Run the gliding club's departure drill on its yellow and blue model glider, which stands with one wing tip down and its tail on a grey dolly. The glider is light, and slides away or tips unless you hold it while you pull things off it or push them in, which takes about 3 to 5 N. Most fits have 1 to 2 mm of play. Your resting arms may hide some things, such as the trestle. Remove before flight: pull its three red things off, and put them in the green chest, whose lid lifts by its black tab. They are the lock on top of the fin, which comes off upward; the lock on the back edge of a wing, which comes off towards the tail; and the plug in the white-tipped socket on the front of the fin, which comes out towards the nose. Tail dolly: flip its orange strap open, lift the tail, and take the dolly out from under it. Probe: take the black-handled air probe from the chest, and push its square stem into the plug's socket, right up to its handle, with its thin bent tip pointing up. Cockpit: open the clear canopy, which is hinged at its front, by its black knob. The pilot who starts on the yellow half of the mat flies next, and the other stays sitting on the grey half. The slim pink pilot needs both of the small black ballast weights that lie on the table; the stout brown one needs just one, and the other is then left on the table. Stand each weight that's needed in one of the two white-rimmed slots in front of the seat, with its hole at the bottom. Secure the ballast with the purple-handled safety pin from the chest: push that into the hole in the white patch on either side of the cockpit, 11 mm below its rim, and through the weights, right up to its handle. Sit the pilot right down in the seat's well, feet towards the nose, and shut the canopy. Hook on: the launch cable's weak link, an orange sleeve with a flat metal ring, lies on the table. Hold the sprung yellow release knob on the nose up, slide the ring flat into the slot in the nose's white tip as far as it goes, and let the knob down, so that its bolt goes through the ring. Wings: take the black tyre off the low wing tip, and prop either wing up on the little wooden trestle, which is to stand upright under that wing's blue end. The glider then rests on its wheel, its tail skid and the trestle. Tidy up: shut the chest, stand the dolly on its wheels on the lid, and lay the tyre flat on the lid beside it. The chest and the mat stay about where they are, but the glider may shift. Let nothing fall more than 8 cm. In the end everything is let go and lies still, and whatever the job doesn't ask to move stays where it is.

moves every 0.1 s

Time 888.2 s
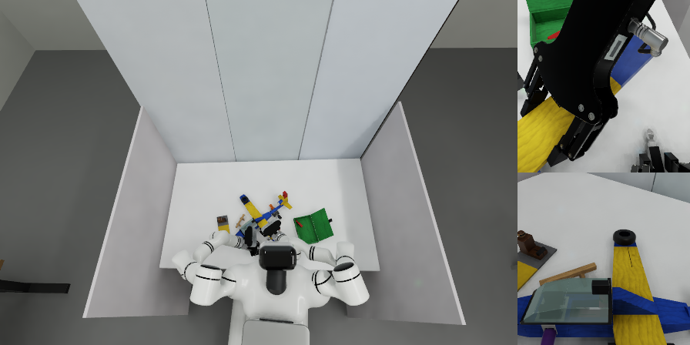C563 R503868355463577552580499559050e583786298 L498880325557582499499499400021e425785288

L501501500501500500479
L501500500500500500479
L501500499500500500489
L501500500500500500489
L500500500500501500489
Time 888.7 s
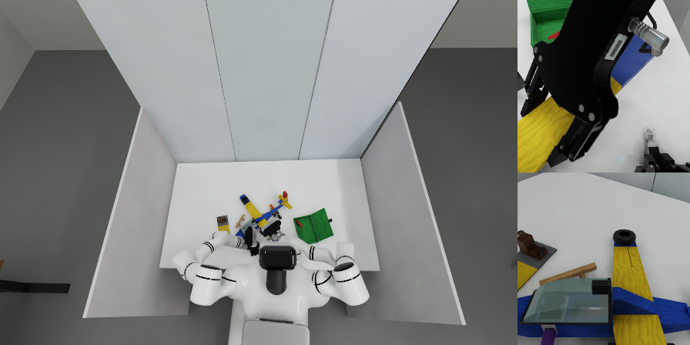C563 R503868355463577552580499559050e583786298 L498880326557582500499500400012e425785288

L500497499
L500494500
L500491500
L499490500
L499492500
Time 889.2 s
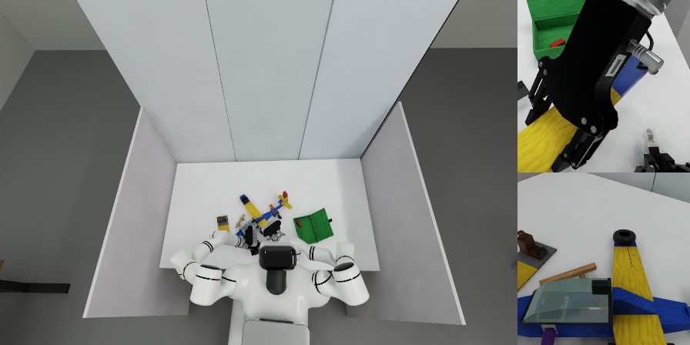C563 R503868355463577552580499559050e583786298 L499876326558582499499500400012e423784289

L498496500
L498499499
hold
hold
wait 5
L498495502500499500490e497498500
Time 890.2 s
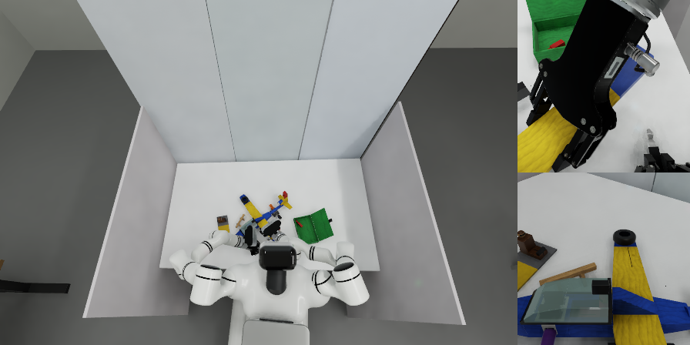C563 R503868355463577552580499559050e583786298 L498875325557582499499500400012e421783289

L495484508500498499490e490493501
L490469514500497499490e483486502
L486457518501496499490e477480502
L485450516502497500490e474475502
L484450509501497501490e475473502
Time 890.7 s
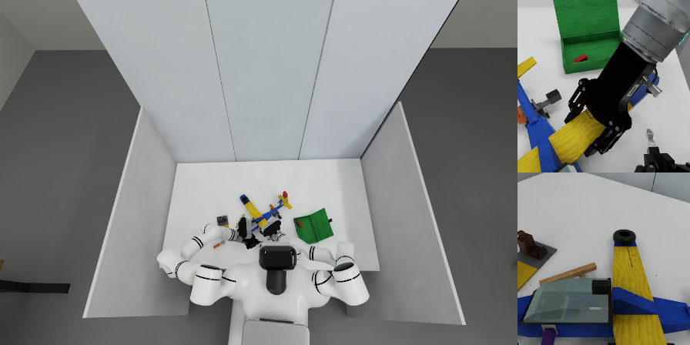C563 R503868355463577552580499559050e583786298 L492856331558581503506499400011e412775289

L486455504e478474501
L488465500501500502490e484479501
L494478499e491487501
L498491501e497495502
L499498501
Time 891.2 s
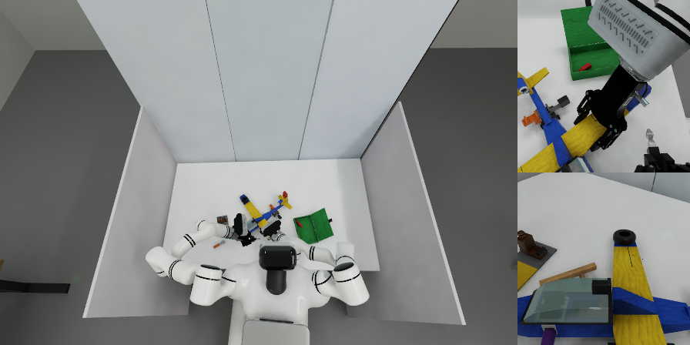C563 R503868355463577552580499559050e583786298 L488844331556583504507500400011e406767289

L501499502
L501499502
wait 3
L501500506e502501503
L502501520501496500490e506505507
L505502538503492499490e512510511
L507503554504489499490e518514516
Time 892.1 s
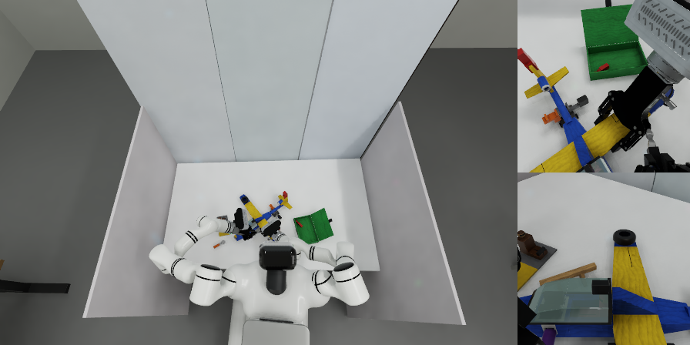C563 R503868355463577552580499559050e583786298 L489845342556582510515502401011e410769293

L510503563504486498490e524517521
L514503565503485497490e530517523
L516506562500484496490e535517524
L520508555497484495490e539516524
L524512543495485495490e541514522
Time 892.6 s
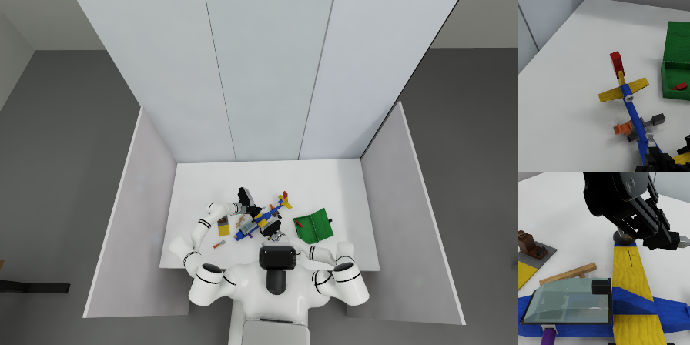C563 R503868355463577552580499559050e583786298 L496848373556579526543500410011e426777304

L527516529493487496490e541511519
L529519517491489496490e540508515
L529520506490491497490e536506512
L526519498491493498490e530504508
L521515495493495498490e523503504
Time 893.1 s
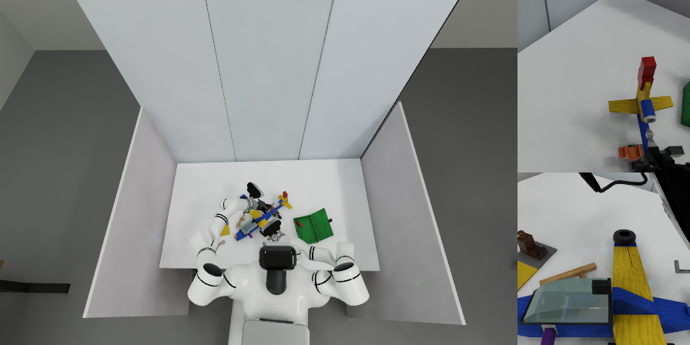C563 R503868355463577552580499559050e583786298 L509858379555580524558484420011e443781310

L513509496496497499490e514502502
L505504498e506500501
hold
hold
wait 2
L501501500500501500505
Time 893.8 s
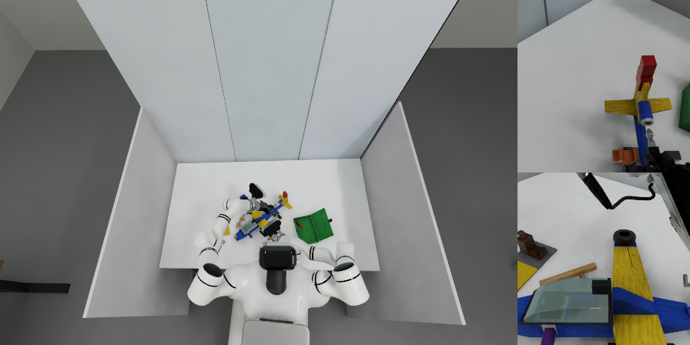C563 R503868355463577552580499559050e583786298 L511859378555580523559482421012e446782311

L502500501
L503499501500500499500
L503499501
hold
hold
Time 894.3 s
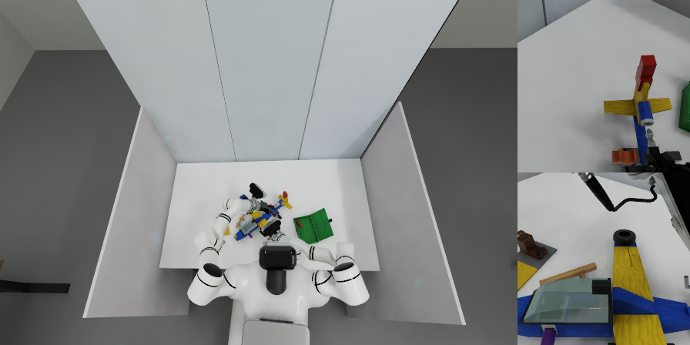C563 R503868355463577552580499559050e583786298 L512859378556580522558481421012e447781311

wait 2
L501499501
hold
L501499501501500499500
L502499502
L502500501
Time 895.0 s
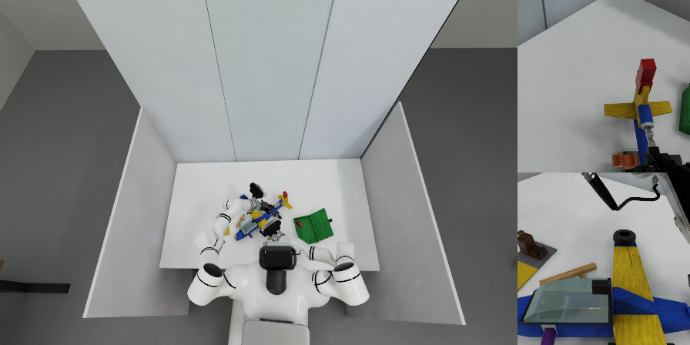C563 R503868355463577552580499559050e583786298 L513859379556579523558482421012e447781311

L502500502
L502500502e498495506
L502499502e497494506
L500500502
L501500503
